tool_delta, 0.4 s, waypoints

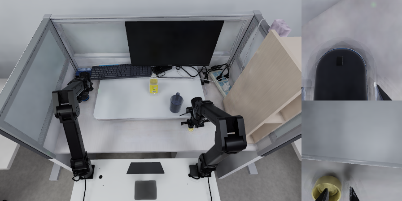R 255 928 434, 0 100 2, 99 0 13, 22. L -469 925 672, -48 84 27, 52 2 85, 75. Camera 950, 0 83 56, 100 0 0

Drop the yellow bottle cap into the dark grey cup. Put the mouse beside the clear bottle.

R500501504500500501478 L496503507498499501442
